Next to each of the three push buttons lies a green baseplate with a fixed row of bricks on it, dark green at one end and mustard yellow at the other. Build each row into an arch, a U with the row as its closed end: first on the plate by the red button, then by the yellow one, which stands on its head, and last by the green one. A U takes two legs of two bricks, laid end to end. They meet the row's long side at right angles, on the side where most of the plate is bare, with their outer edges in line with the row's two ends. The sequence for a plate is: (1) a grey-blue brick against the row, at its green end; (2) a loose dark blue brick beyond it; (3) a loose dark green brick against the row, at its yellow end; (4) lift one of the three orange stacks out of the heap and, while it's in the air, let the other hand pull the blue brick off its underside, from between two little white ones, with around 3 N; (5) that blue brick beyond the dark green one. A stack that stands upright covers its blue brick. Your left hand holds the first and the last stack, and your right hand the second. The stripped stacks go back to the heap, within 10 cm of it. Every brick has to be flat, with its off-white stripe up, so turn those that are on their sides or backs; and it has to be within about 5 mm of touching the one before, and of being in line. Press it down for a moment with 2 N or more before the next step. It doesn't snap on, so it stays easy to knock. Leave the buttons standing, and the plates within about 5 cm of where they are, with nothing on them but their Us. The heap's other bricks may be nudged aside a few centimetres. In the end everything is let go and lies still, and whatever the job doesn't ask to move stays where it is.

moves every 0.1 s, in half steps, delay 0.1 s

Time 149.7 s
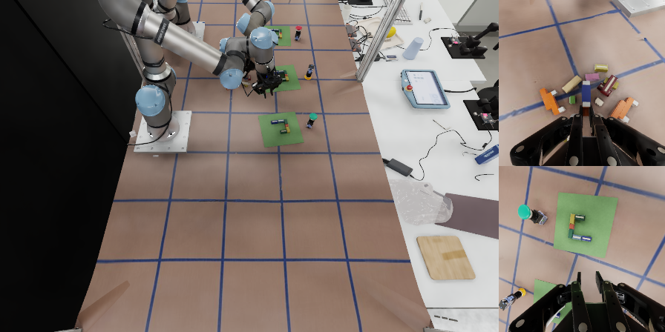C562 R518724467517598506403518484032 L485750524453586518535500594014

R397494655555704494500 L556432434492442524500
R394496659561706496500 L579454405494418541500
R393496661565708496500 L599474383496400555500
R402496647561690498500 L603484379499400565500
R411496631558670499500 L602490380502406568500
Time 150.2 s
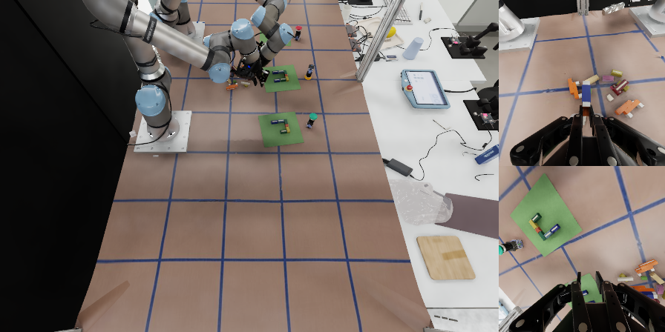C562 R508724484525596509419516556032 L494742512435576494499506600014

R426496608549638498500 L582492406503428557500
R442496582539608500500 L561496431504448544500
R458496557528576500500 L539496457503468529500
R474496533517546500500 L523498476502482516500
R488498518510524498500 L513498489501490508500
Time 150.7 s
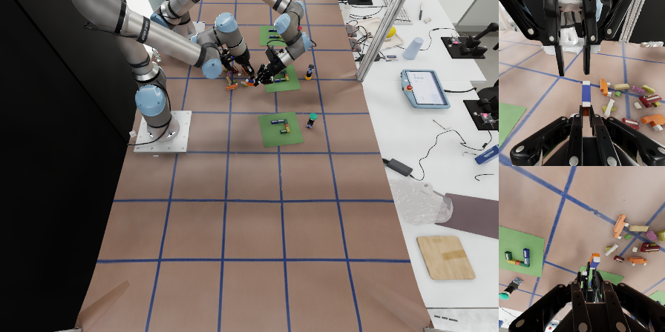C562 R500724495531595511459503591032 L504742500424559474468501595014

R495498508504510499500 L507498495
R497498503 L504498499
R499498503
R500498500
hold
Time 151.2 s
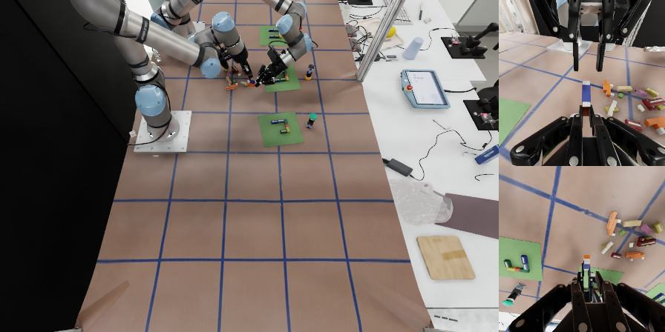C562 R498724497532594511466501594032 L505742499423557472465500594014

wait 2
R503504501
R504510500
R511528502
R517544504
R519550505
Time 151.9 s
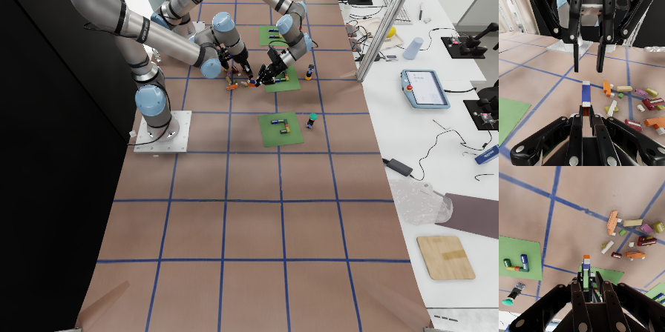C562 R499725497532594511465501594032 L505741499423557471465500594014

R517552506498498501500
R515548505
R512544504
R510536503
R508528503
